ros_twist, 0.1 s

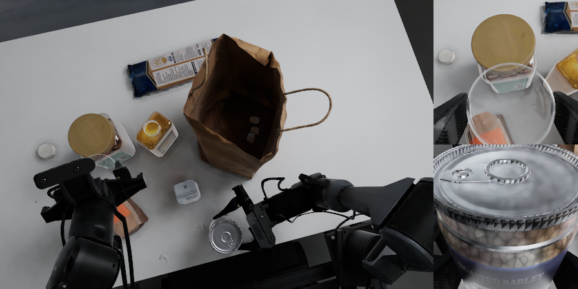R 119 2 72, -18 89 -42, 98 20 0, 70. L 292 206 230, 59 12 -80, 9 -99 -8, 70. Camera 204 15 791, 16 -6 -99, -25 -97 2

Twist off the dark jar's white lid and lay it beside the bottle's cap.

right_twist: {linear: {x: 0.000, y: 0.000, z: 0.000}, angular: {x: 0.00, y: 0.00, z: 0.00}}
right_gripper: {position: 0.057}
left_twist: {linear: {x: 0.052, y: 0.127, z: -0.019}, angular: {x: 0.08, y: -0.03, z: 0.33}}
left_gripper: {position: 0.059}
